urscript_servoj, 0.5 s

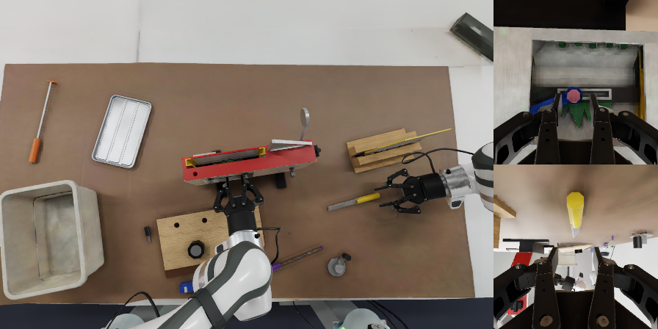R joints -18 24 -10 -116 46 88 28, 456 -427 69, -21 85 -48, -97 -24 0, 47. L joints -28 10 -27 -129 98 123 45, 512 32 145, 90 14 -40, -16 99 -2, 37. Camera 451 16 885, 13 -3 -99, -1 -100 3
servoj([-0.3097, 0.4106, -0.1702, -2.0321, 0.7973, 1.5375, 0.4807]) # right
rq_move(118) # right
servoj([-0.4971, 0.1732, -0.4770, -2.2526, 1.7170, 2.1499, 0.7842]) # left
rq_move(147) # left

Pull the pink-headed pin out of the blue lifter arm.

rq_move(117) # right
servoj([-0.4917, 0.1837, -0.4643, -2.2369, 1.7149, 2.1849, 0.8300]) # left
rq_move(156) # left
